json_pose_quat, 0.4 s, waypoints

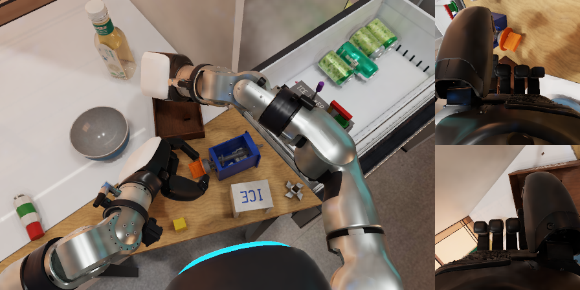R 461 7 79, 15 -3 -99, 43 90 4, 19, tips -63 83 183, -68 120 188, -56 85 122, -74 95 117, -93 101 109. L 276 5 84, 13 -81 -58, -99 -15 -2, 36, tips -25 -67 197, -26 -124 203, -29 -83 134, -49 -88 131, -70 -93 128. Camera 72 19 630, 40 -10 -91, -25 -97 0
{"right": {"position": [0.461, 0.007, 0.079], "rotation": [0.079, 0.220, 0.972, 0.000], "gripper": 0.019, "thumb": [-0.063, 0.083, 0.183], "index": [-0.068, 0.120, 0.188], "middle": [-0.056, 0.085, 0.122], "ring": [-0.074, 0.095, 0.117], "little": [-0.093, 0.101, 0.109]}, "left": {"position": [0.276, 0.005, 0.084], "rotation": [0.295, 0.671, -0.582, 0.353], "gripper": 0.036, "thumb": [-0.025, -0.067, 0.197], "index": [-0.026, -0.124, 0.203], "middle": [-0.029, -0.083, 0.134], "ring": [-0.049, -0.088, 0.131], "little": [-0.070, -0.093, 0.128]}}

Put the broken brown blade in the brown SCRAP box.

{"right": {"position": [0.465, 0.003, 0.070], "rotation": [0.080, 0.217, 0.973, -0.019], "gripper": 0.000}, "left": {"position": [0.283, 0.008, 0.084], "rotation": [0.288, 0.676, -0.576, 0.360], "gripper": 0.033, "index": [-0.026, -0.125, 0.203]}}
